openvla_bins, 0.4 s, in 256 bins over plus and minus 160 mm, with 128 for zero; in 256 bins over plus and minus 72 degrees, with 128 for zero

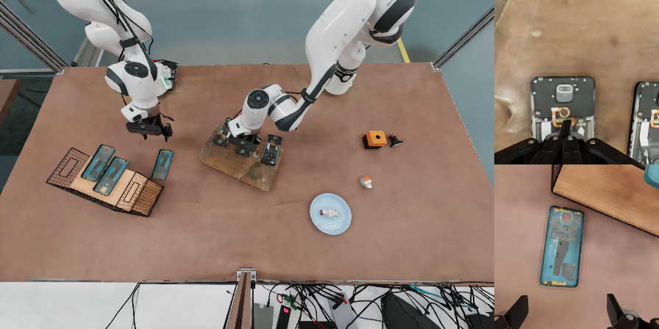R -427 -117 917, -20 56 80, -98 -9 -18, 88. L -6 -106 953, -13 29 95, -92 -40 0, 0. Camera 934, -2 -35 -94

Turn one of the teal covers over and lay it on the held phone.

126 130 133 129 136 130 254 128 128 128 128 128 128 0
